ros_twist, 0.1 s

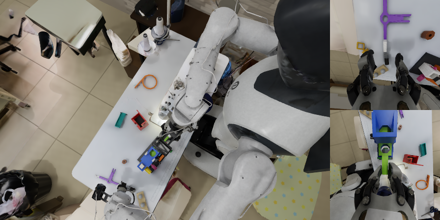R 257 267 299, 10 53 -84, 98 -19 0, 17. L 342 615 73, 24 6 -97, 18 -98 -2, 55. Camera 237 308 1017, 12 -21 -97, -87 -50 0

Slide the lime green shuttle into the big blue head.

right_twist: {linear: {x: 0.007, y: 0.023, z: -0.002}, angular: {x: 0.00, y: 0.00, z: 0.00}}
right_gripper: {position: 0.000}
left_twist: {linear: {x: 0.000, y: 0.000, z: 0.000}, angular: {x: 0.00, y: 0.00, z: 0.00}}
left_gripper: {position: 0.056}
